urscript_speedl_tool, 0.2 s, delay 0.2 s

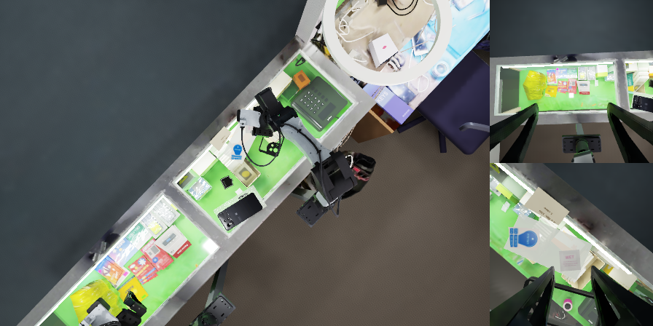R 29 1264 194, -44 90 1, 5 1 100, 55. L -365 1010 -372, -36 87 35, 71 1 71, 98. Camera 1321, 0 100 4, 100 0 0

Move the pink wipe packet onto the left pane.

speedl(in_tool([-0.015, -0.002, 0.028, 0.01, 0.01, 0.00]), a=5) # right
rq_move(116) # right
speedl(in_tool([0.000, 0.000, 0.000, 0.00, 0.00, 0.00]), a=5) # left
rq_move(0) # left
